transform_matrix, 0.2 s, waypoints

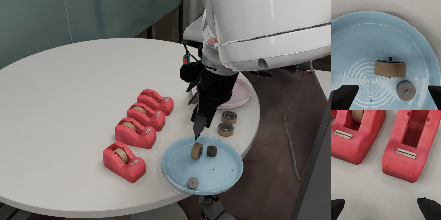R 378 -56 67, 61 22 -76, 34 -94 -1, 55. L 305 114 100, 17 -2 -99, -7 -100 0, 55. Camera 192 712 562, 26 -78 -57, -95 -32 0
right matrix: 0.719 0.339 0.607 0.378 0.254 -0.941 0.224 -0.056 0.647 -0.007 -0.763 0.067; gripper: 0.055
left matrix: 0.983 -0.074 0.170 0.305 -0.072 -0.997 -0.015 0.114 0.171 0.002 -0.985 0.100; gripper: 0.055

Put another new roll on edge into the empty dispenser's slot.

right matrix: 0.676 0.482 0.558 0.361 0.366 -0.876 0.314 -0.056 0.640 -0.008 -0.768 0.070; gripper: 0.054
left matrix: 0.981 -0.082 0.178 0.306 -0.080 -0.997 -0.014 0.115 0.179 -0.001 -0.984 0.096; gripper: 0.056
